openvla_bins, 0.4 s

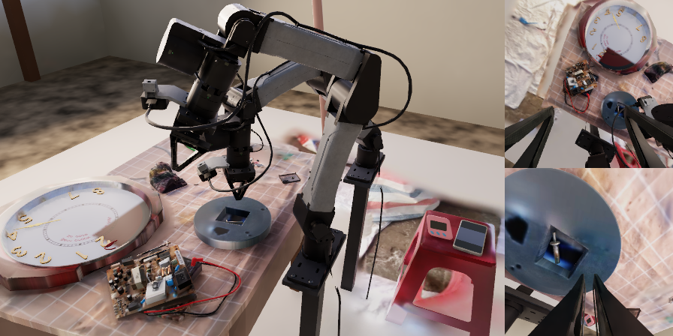R -38 65 1067, -3 88 47, -25 -47 85, 14. L -129 -33 760, -45 77 45, -2 -51 86, 98. Camera 644, -1 -87 -50

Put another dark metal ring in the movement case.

132 110 161 131 105 113 34 128 128 128 128 128 128 255
